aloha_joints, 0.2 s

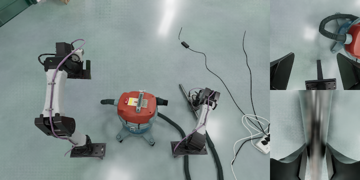R joints -30 179 116 -20 -5 -42, 388 -536 14, 15 3 -99, 22 -98 0, 34. L joints 3 91 108 -73 5 7, 348 316 618, 55 -7 -83, -10 -99 2, 87. Camera -155 14 1260, 53 0 -85, -2 -100 -1
[0.052, 1.596, 1.888, -1.282, 0.096, 0.116, 1.00, -0.516, 3.125, 2.020, -0.352, -0.095, -0.729, 0.39]

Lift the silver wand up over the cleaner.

[0.052, 1.597, 1.888, -1.282, 0.096, 0.116, 1.00, -0.520, 3.115, 2.003, -0.357, -0.110, -0.741, 0.00]
